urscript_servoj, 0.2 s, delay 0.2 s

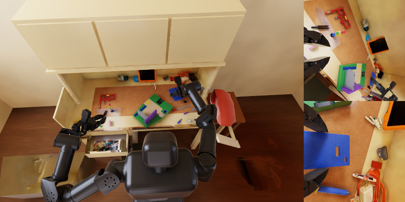R joints 101 -158 -117 -45 -65 64 1, 698 -207 50, 48 16 -86, 32 -95 0, 86. L joints -137 118 -119 -130 61 51 -34, 409 372 201, 66 -49 -57, -60 -80 0, 25. Camera -165 36 1249, 55 -2 -83, -5 -100 -1
servoj([1.7619, -2.7646, -2.0346, -0.7792, -1.1365, 1.1131, 0.0214]) # right
rq_move(23) # right
servoj([-2.3948, 2.0671, -2.0721, -2.2680, 1.0590, 0.8851, -0.5943]) # left
rq_move(188) # left

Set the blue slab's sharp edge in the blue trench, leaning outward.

servoj([1.7644, -2.7582, -2.0402, -0.7914, -1.1402, 1.1128, 0.0112]) # right
rq_move(136) # right
rq_move(184) # left
